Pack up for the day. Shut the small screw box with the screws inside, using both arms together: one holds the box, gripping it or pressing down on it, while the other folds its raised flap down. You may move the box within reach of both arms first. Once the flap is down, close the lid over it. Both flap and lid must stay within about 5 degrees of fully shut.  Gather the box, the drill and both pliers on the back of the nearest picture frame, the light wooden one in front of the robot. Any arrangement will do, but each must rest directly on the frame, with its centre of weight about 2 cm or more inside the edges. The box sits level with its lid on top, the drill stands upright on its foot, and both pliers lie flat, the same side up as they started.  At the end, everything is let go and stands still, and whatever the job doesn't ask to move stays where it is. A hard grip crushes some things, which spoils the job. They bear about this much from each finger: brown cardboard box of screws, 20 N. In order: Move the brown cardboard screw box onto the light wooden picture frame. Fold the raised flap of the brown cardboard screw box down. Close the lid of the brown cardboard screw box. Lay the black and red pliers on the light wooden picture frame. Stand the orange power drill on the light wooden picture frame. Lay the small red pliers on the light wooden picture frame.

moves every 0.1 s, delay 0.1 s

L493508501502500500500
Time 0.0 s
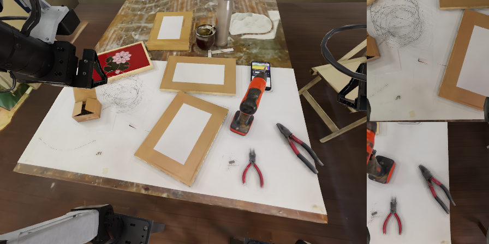C559 R577562297508586550599500483098 L443564318507588548599499486098

L486515503504499500500
L479521504506500499500
L478521503509501499500
L478522502510503499500
L480522502509504499500
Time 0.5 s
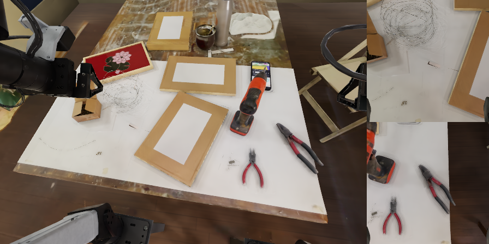C559 R577562297508586550599500483098 L434574321505585552600500492098

L480522503509504499500
L481523504510504499500
L481523504510504499500
L482522504510505499500
L482521504510505499500
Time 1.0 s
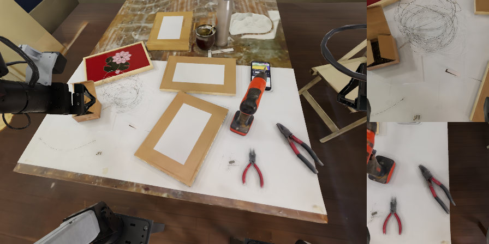C559 R577562297508586550599500483098 L422587323503580560600499495098

L482521505510505499500
L481522505511505499500
L481523506510504499500
L482527506509504498500
L482527507509504498500
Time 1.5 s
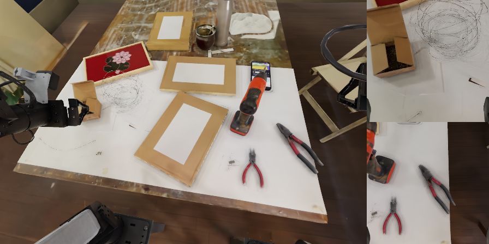C559 R577562297508586550599500483098 L412597324502573569600500497098

L481527506509504498500
L481527506509504498500
L481526506509504498500
L482526505509504498500
L482526505509504498500
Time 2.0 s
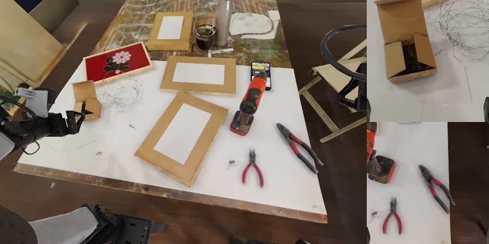C559 R577562297508586550599500483098 L399611327501564577600499499098

L482527505509503497500
L481527506509503497500
L483526505508503497500
L491517503506504498500
L499515504505504498500
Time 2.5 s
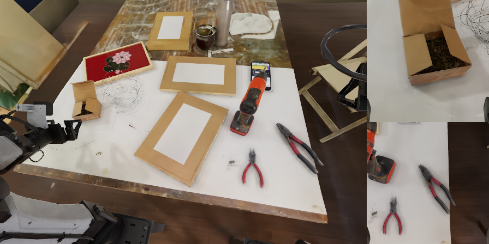C559 R577562297508586550599500483098 L389622330501557582600498501098

L502513507506504500500
L503516507505503499500
L505517505503502497500
L507512505502502497500
L508508504502502498500
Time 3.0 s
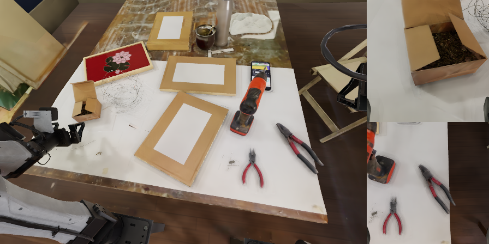C559 R577562297508586550599500483098 L387630331501553585600498500098

L509506505502502499500
L510507506501502499500
L509508505
L508508505
L505506504
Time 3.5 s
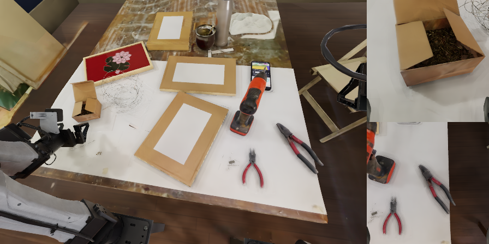C559 R577562297508586550599500483098 L389633333502552585600497499098

L504503503
L503501502
L503500502
L503500502
L503500502
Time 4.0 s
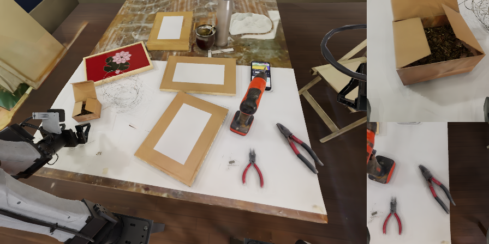C559 R577562297508586550599500483098 L390634333502552585600497500098

L502500502
L502501501
hold
hold
hold
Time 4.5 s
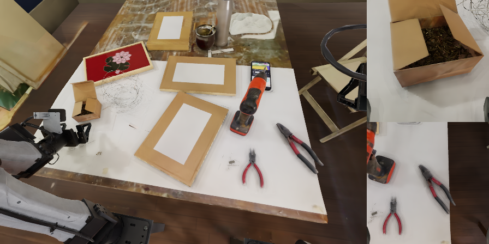C559 R577562297508586550599500483098 L390634333502552585600497499098

hold
L503503506
L505506511
L502502519502500500500
L494494524503498502500
L493493523502497503500
L493493523502497503500
